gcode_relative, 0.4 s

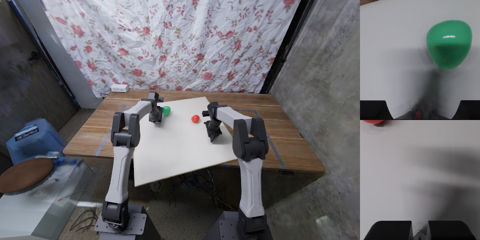R 433 -157 26, 23 6 -97, 21 -98 -1, 0. L 564 200 28, 54 -4 -84, -6 -100 1, 32. Camera -120 0 712, 73 5 -69, 7 -100 0

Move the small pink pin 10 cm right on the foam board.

T1 G91 G1 X0.0 Y0.0 Z2.7
T2 G91 G1 X0.2 Y-0.1 Z0.2 A-0.1 B0.0 C0.1 S33.3
